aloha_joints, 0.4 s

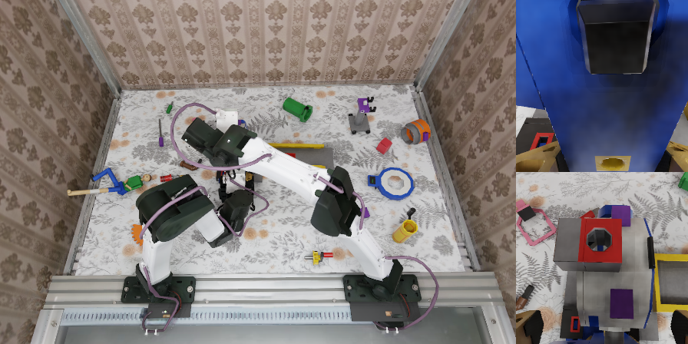R joints 59 131 132 -64 38 50, 361 98 193, 71 -2 -71, -2 -100 1, 76. L joints -50 113 28 65 -49 -15, 333 91 47, 97 -2 -25, -2 -100 0, 48. Camera -158 1 948, 49 3 -87, 0 -100 -3
[-0.874, 1.979, 0.486, 1.139, -0.846, -0.263, 0.51, 1.032, 2.290, 2.307, -1.119, 0.671, 0.875, 0.82]

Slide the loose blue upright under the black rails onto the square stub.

[-0.874, 1.979, 0.486, 1.127, -0.847, -0.269, 0.03, 1.032, 2.282, 2.323, -1.163, 0.662, 0.896, 0.82]
